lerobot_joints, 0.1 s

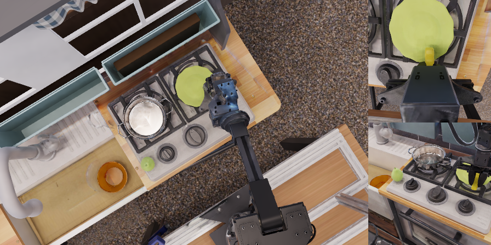R joints -18 12 21 2 57 -28, 295 -91 56, -1 1 -100, 15 -99 -1, 12. Camera 255 13 874, 4 -2 -100, -51 -86 0
{"j1.pos": -18.1, "j2.pos": 11.5, "j3.pos": 21.1, "j4.pos": 1.8, "j5.pos": 57.0, "j6.pos": -28.5, "grip.pos": 22}

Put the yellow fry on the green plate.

{"j1.pos": -14.5, "j2.pos": 15.4, "j3.pos": 15.1, "j4.pos": 1.0, "j5.pos": 59.2, "j6.pos": -25.4, "grip.pos": 0}
